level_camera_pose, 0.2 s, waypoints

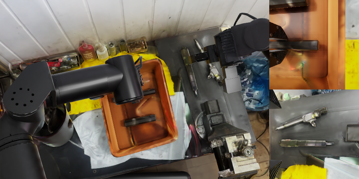R 256 947 373, -5 97 26, -98 0 -21, 103. L 0 1040 258, 13 99 4, -23 0 97, 22. Camera 1073, 0 97 26, 100 0 0
R564737343495597526402500479103 L500760315513599504477500597022

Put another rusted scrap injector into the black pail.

L500758314513599503477500597000
